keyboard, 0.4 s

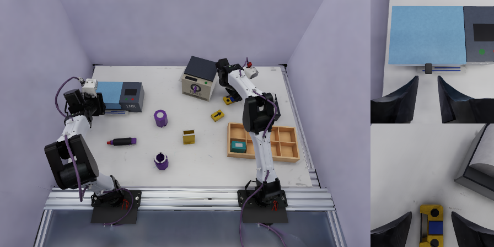R 263 916 664, 63 72 31, 45 -1 -89, 74. L -401 845 543, 1 58 82, 100 1 -2, 35. Camera 957, -1 88 47, 100 1 0

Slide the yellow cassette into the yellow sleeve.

R> d2 f9 w1 e1 x1
